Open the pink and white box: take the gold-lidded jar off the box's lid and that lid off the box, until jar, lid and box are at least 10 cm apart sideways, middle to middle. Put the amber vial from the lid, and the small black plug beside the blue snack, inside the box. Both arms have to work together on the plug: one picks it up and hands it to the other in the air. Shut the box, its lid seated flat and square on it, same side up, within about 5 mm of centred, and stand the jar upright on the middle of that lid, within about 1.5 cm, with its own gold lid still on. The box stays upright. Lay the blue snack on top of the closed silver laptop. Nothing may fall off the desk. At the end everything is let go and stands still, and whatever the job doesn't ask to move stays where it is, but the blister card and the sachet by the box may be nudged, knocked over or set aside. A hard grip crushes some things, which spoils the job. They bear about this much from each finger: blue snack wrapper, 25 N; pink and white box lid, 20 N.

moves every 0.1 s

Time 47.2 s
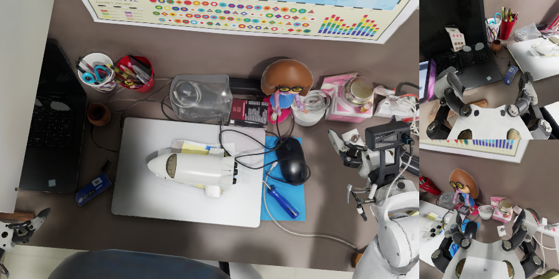C576 R574698309481530593598500520121e558720190 L399721276533526591594502466121e400679146

R505504503497499499460
R510508505494497498460
R519514510490495497460
R525518514487494496460
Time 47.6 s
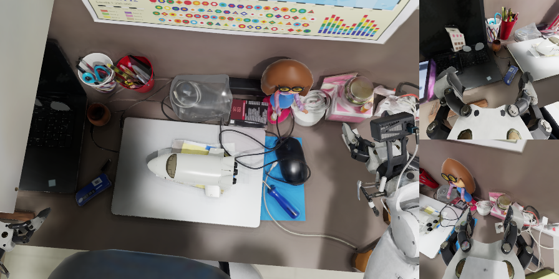C576 R577702311477538589597500525078e565719194 L399721276533526591594502466121e400679146

R519511510492496497460
R517512511493496497462
R519520513489494496478e536479514
R520517512489496496491e536477511
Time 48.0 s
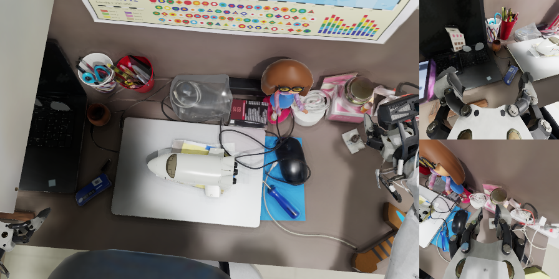C576 R587709316473554580595499532027e579712201 L399721276533526591594502466121e400679146

R516518512492497497500
R510520512494497498500
R508519511495498499500
R506514510497498499500e512490506
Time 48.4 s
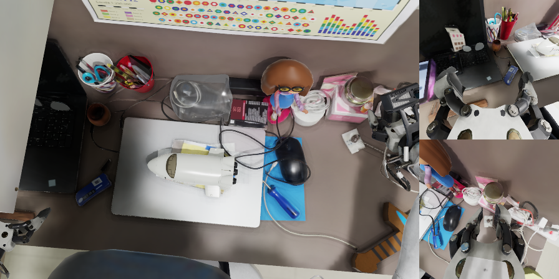C576 R591716320471561574593500536026e584707205 L399721276533526591594502466121e400679146

R505511508497498499500e512490504
R504507503
R502505503
R501506504
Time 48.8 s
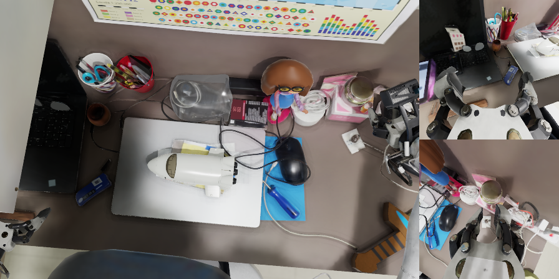C576 R592719322471563572593500537026e587704207 L399721276533526591594502466121e400679146

R501507504499500499500
R501506504498499500500e504496503
R501506504e505495503
R502506504
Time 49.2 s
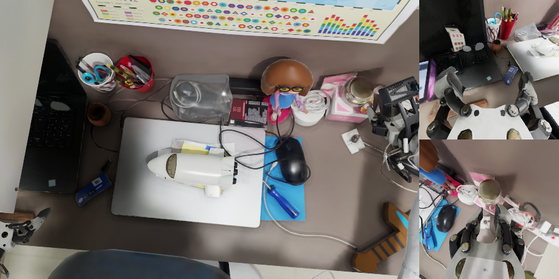C576 R593722324471564571593501538026e588703208 L399721276533526591594502466121e400679146

R501504502499500499500
hold
hold
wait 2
R501506502
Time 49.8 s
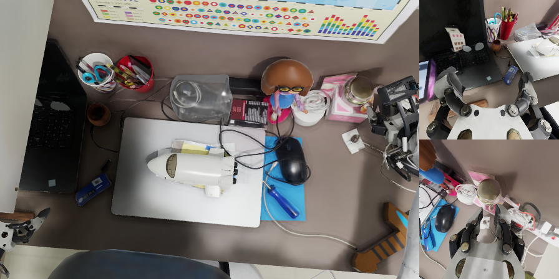C576 R593723324471565571593500538026e588703208 L399721276533526591594502466121e400679146

R501512504
R500513504
R499508502
R499505502
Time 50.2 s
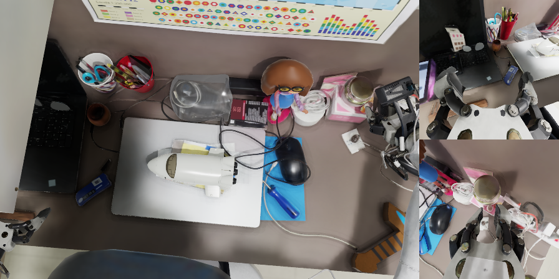C576 R594727325471565570593500537026e587704209 L399721276533526591594502466121e400679146

R499506502
R498508503
R499508503
R499507502
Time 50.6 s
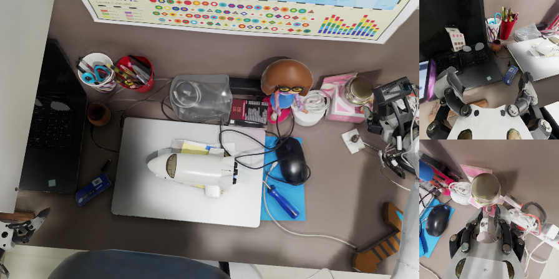C576 R594730326471565570593500538026e587704210 L399721276533526591594502466121e400679146

R499505501
R498503501e504497498
Re504497498
hold
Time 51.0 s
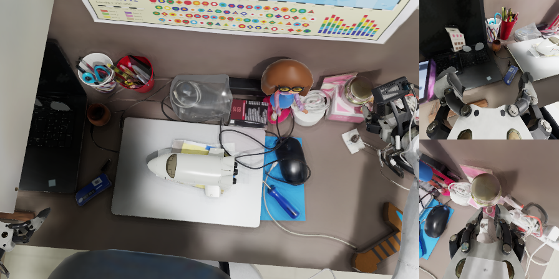C576 R593730327471565571593500538026e587704209 L399721276533526591594502466121e400679146

hold
hold
R500501499500500500494
R500500499500500500494
R500500500500500500488
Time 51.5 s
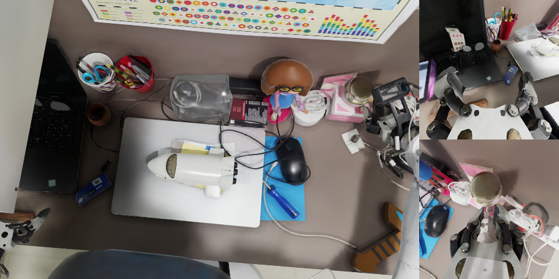C576 R593731326471565570593500538020e587704209 L399721276533526591594502466121e400679146

R500499500500500500488
R500499500500500500490
R500499500500500500492
R500500500500500500495
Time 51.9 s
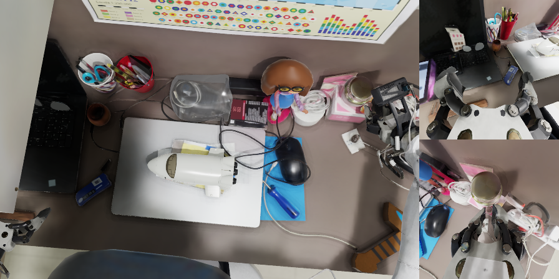C576 R593731326471565570593500538014e587704209 L399721276533526591594502466121e400679146

R500500501500500500495
R501494496500500500504
R502487492500501500500
R498491483500507500500
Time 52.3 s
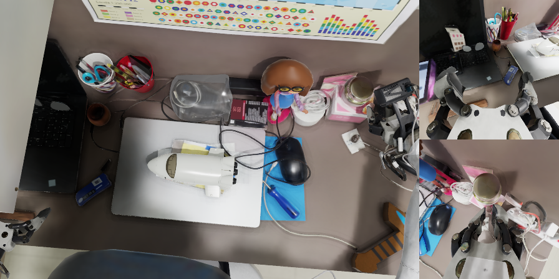C576 R594727324473565571594500535014e587704207 L399721276533526591594502466121e400679146

R493498477500512500500
R483511476500515500500
R478518479500516500500
R473524482500515500500
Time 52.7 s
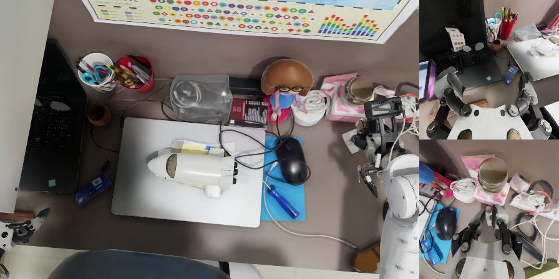C576 R588731316491565576599499512014e580711195 L399721276533526591594502466121e400679146

R473525485500516500500
R479517490500509501500
R481516492500506502500
R487517493500508500500
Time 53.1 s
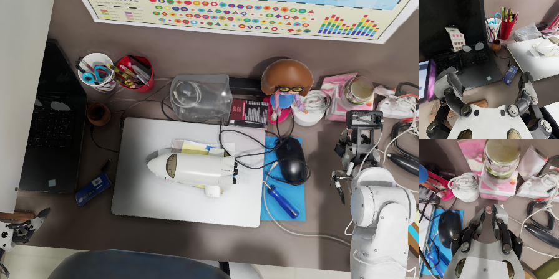C576 R582738312503564577600500496014e572715189 L399721276533526591594502466121e400679146

R484518494499506501500
R489515496500503501500
R493514497500502500500
R495514497
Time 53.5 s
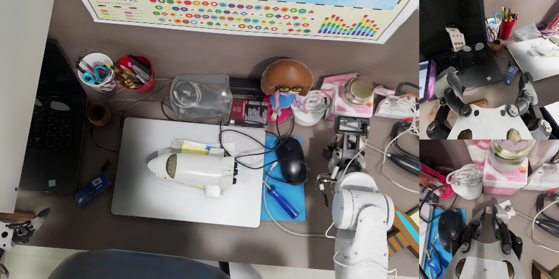C576 R578744311507564576600500491014e567717186 L399721276533526591594502466121e400679146

R496511498
R497509499
R498510499
R498510499
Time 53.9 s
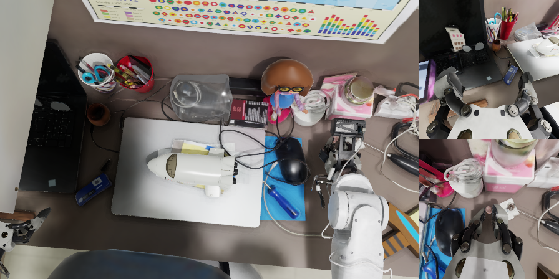C576 R577747311507564576600500491014e566717186 L399721276533526591594502466121e400679146

R498509498
R498509498
R498506499
R498503499
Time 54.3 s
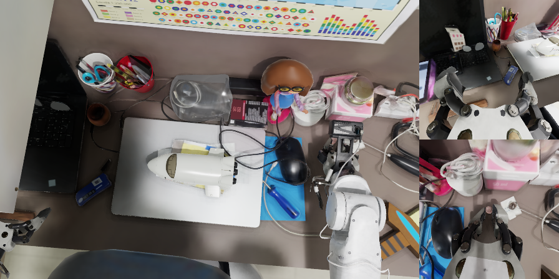C576 R577749310507565576600500491014e566718185 L399721276533526591594502466121e400679146

hold
hold
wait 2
R500501500500500500540
R500501500500500500540
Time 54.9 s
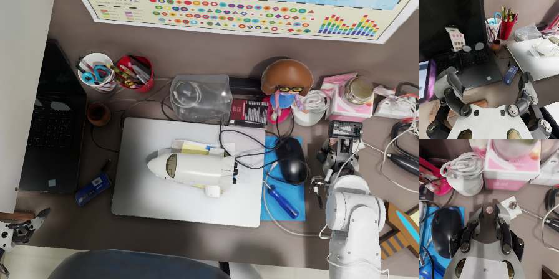C576 R576750310507565576600500491024e566718185 L399721276533526591594502466121e400679146

R500501500500500500540
R500501500500500500538
R500500500500500500526
R500500500500500500513
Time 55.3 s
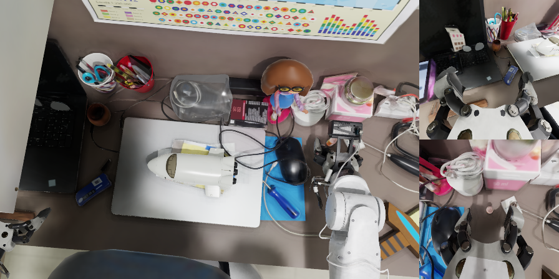C576 R576750310507565576600500491079e565718185 L399721276533526591594502466121e400679146

hold
hold
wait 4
R500490499
R500481498
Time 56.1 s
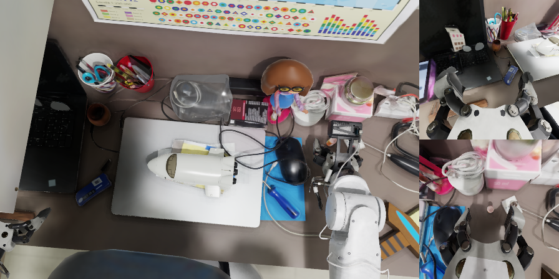C576 R576748310507565576600500491081e566718185 L399721276533526591594502466121e400679146

R502466499501502500500
R504457500501503500500
R509449507504506499500
R515448513506510499500
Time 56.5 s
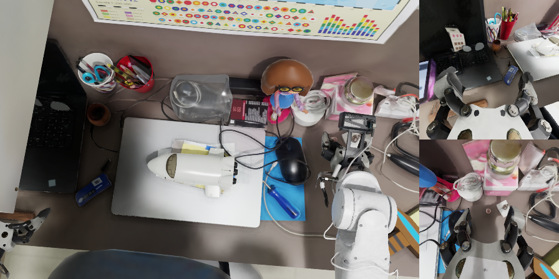C576 R578732310513564576599500484081e567717190 L399721276533526591594502466121e400679146

R517451521507512499500
R518453527507512499500
R512471530504507499500
R508488528502502500500
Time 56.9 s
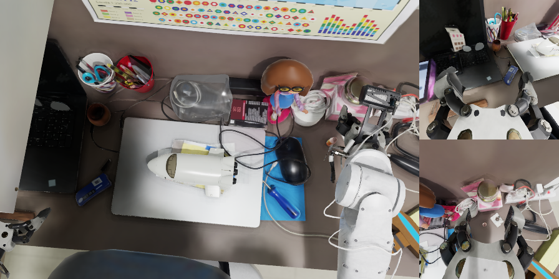C576 R585718320524558578596500471081e568717202 L399721276533526591594502466121e400679146

R505497523
R505497519501501500500
R504497515
R502499509
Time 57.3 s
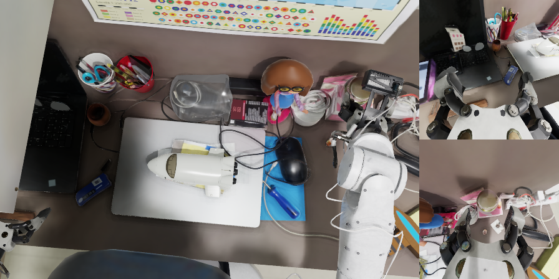C576 R586718327524558578595500470081e568716209 L399721276533526591594502466121e400679146

R501499507
R501500508
R502500508
R502500508
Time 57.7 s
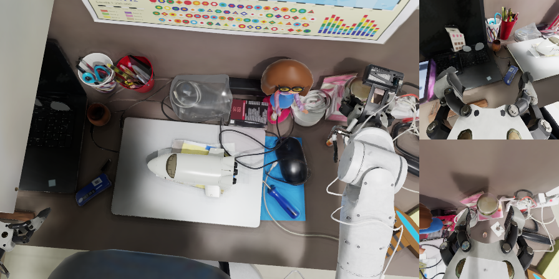C576 R587718330524558578595500470081e568716211 L399721276533526591594502466121e400679146

R501499508
R501499508
R501499505
R501499502
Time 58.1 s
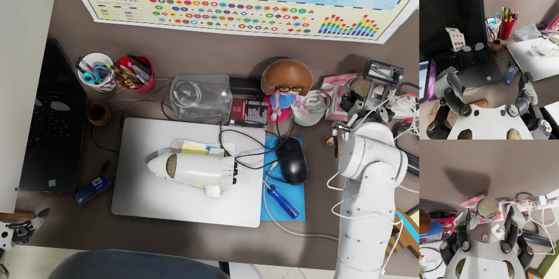C576 R588718332524558578595500470081e568715213 L399721276533526591594502466121e400679146

hold
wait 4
R500506503
R500512506
R499515506
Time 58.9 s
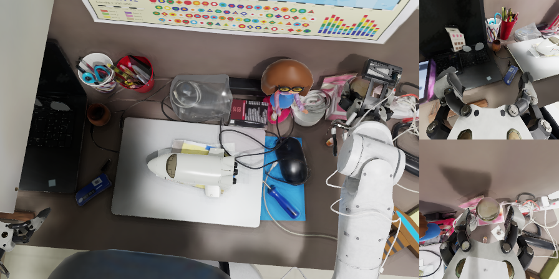C576 R588721334524558578595501470081e568715213 L399721276533526591594502466121e400679146

R500513505
R500510504
R500508503
R500507503
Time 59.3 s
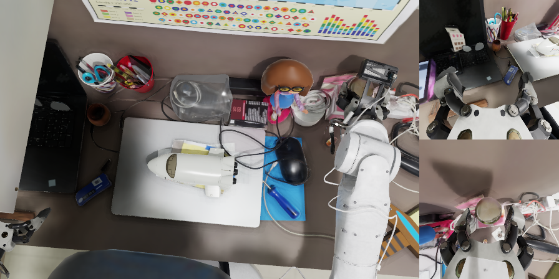C576 R588725335524558578595501470081e567716214 L399721276533526591594502466121e400679146

R500507503
R500507502
R500507502
R499505501
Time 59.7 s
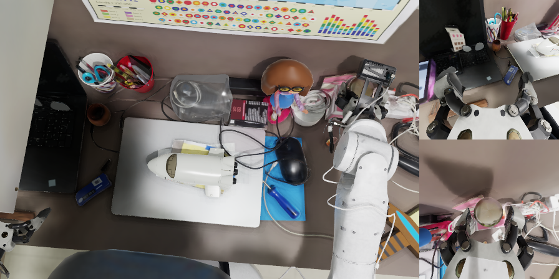C576 R588727336524558578595501470081e566716214 L399721276533526591594502466121e400679146

R499503500
hold
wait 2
R500501500500500500492
R500500500500500500492
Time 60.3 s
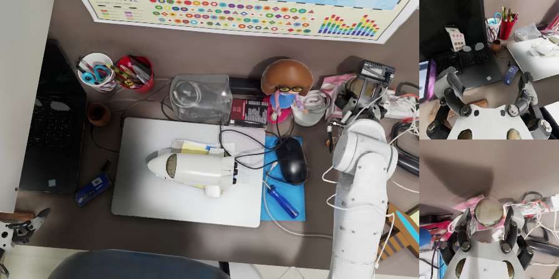C576 R588727337524558578595501470077e566716214 L399721276533526591594502466121e400679146

R500500500500500500484
R500500500500500500484
R500500500500500500484
R500500500500500500484
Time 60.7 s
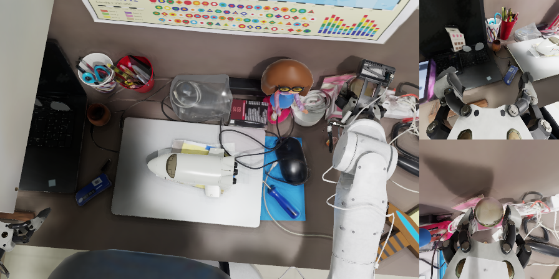C576 R588727337524558578595501470069e566716214 L399721276533526591594502466121e400679146

R500500500500500500492
R500500500500500500492
R500492497500500500492
R500484494
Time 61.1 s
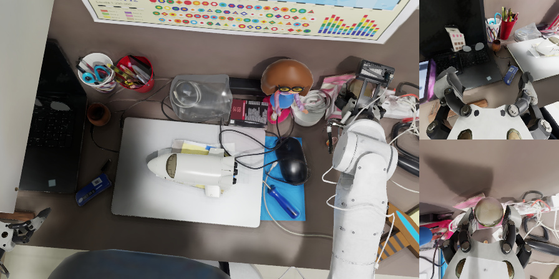C576 R587727335524559577595500470069e567716213 L399721276533526591594502466121e400679146

R501485481501498500490
R503489470501497499490
R503496470500498499490
R503499470500497500490
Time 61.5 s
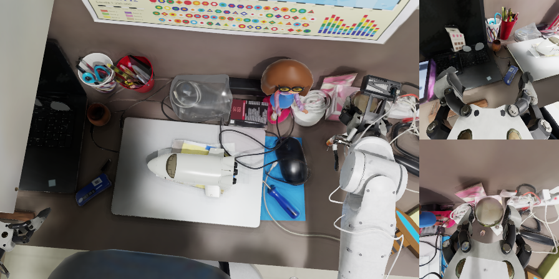C576 R587723327522558578596500473069e568717206 L399721276533526591594502466121e400679146

R503501466500496500490
R506503464500497499490
R506507466500497499490
R508510466500497500490
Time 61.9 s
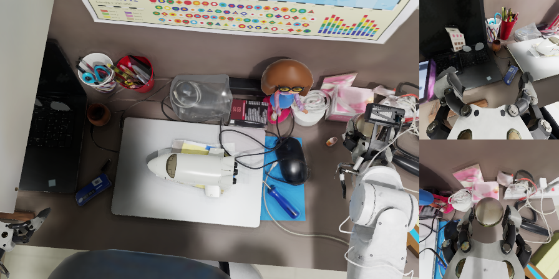C576 R589725312516558580598501480069e569716189 L399721276533526591594502466121e400679146

R509512467500497500490
R510514468500498499490
R510516468500498500490
R509517470500497500490
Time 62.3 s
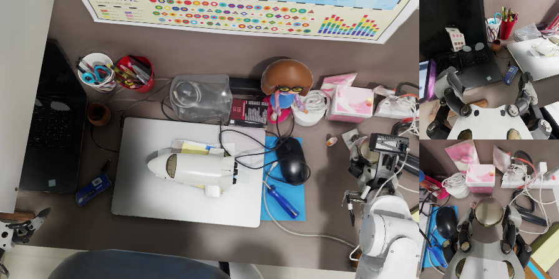C576 R591731301513558580599500484069e567715176 L399721276533526591594502466121e400679146

R509519473
R507519477500499500490
R505516482
R504515488
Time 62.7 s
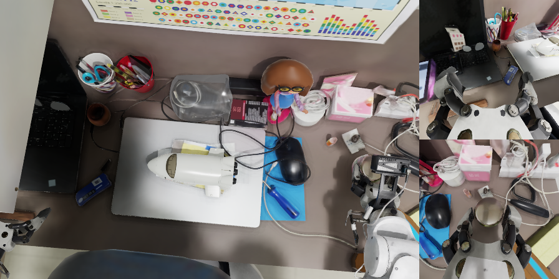C576 R594739291511558581599500486069e564712166 L399721276533526591594502466121e400679146

R502514493
R501513495
R500510497
R500507498
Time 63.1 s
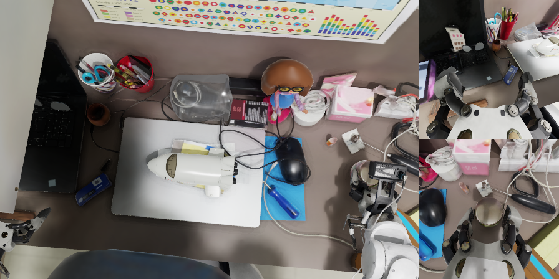C576 R595743289511558581599500486069e562712164 L399721276533526591594502466121e400679146

R500506499
R500506499
R500507498
R500507498
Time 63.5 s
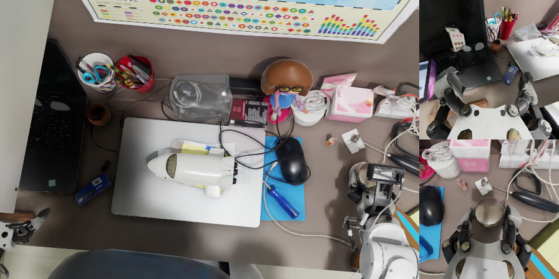C576 R595746288511558581599500486069e562712164 L399721276533526591594502466121e400679146

R500505499
hold
hold
hold
hold
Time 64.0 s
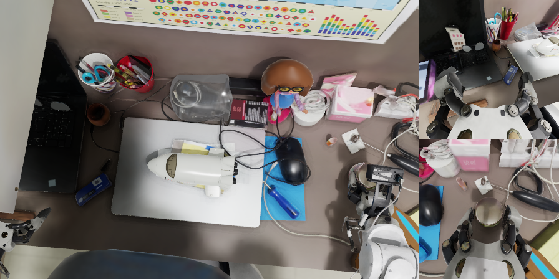C576 R595747288511557581599500486069e561712163 L399721276533526591594502466121e400679146

R499500500500499500540
R499500500500499500540
R500500500500500500540
R501500500500500500522
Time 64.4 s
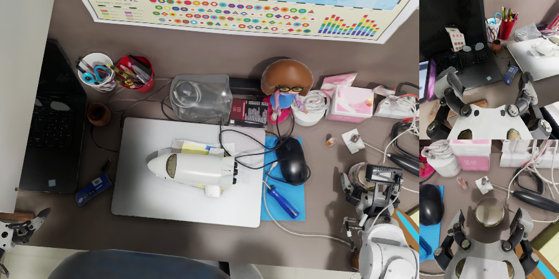C576 R594747288511558581599500487113e561712163 L399721276533526591594502466121e400679146

R500500500500500500510
hold
hold
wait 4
R500491500
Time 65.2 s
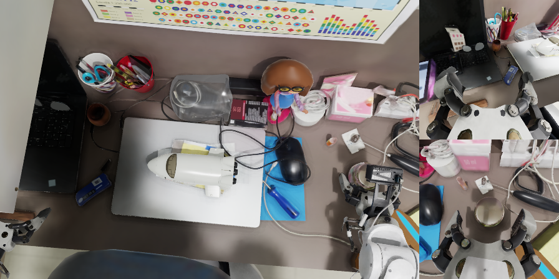C576 R594747288511558581599500487119e562712163 L399721276533526591594502466121e400679146

R500482500
R501469501
R502461501
R498463517503500498500
